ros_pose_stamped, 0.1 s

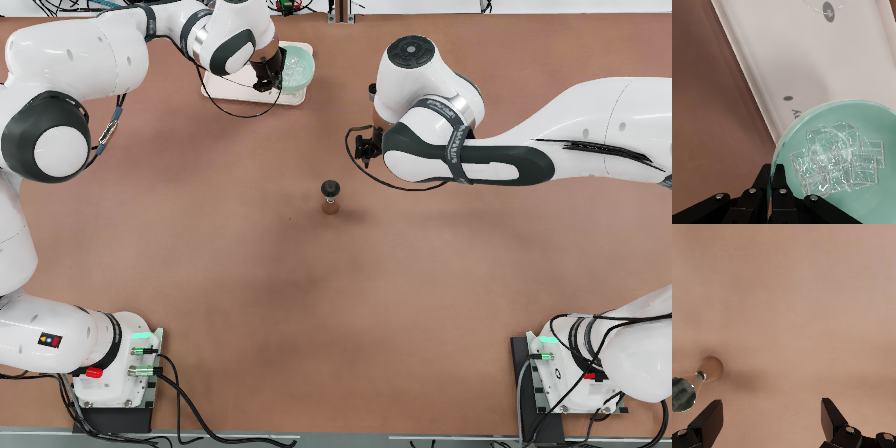R 379 -96 198, -1 1 -100, 3 -100 -1, 82. L 650 176 121, 16 -5 -99, 86 -49 16, 5. Camera -62 -7 1060, 33 2 -95, 1 -100 -2
right_pose: {position: {x: 0.3792, y: -0.0965, z: 0.1975}, orientation: {x: -1.000, y: -0.017, z: 0.004, w: 0.003}}
right_gripper: {position: 0.0824}
left_pose: {position: {x: 0.6501, y: 0.1758, z: 0.1212}, orientation: {x: 0.860, y: 0.503, z: 0.058, w: 0.062}}
left_gripper: {position: 0.0053}

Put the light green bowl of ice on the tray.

right_pose: {position: {x: 0.3698, y: -0.0374, z: 0.1825}, orientation: {x: -1.000, y: -0.009, z: -0.001, w: -0.003}}
right_gripper: {position: 0.0823}
left_pose: {position: {x: 0.6887, y: 0.1951, z: 0.1160}, orientation: {x: 0.870, y: 0.486, z: 0.040, w: 0.074}}
left_gripper: {position: 0.0000}
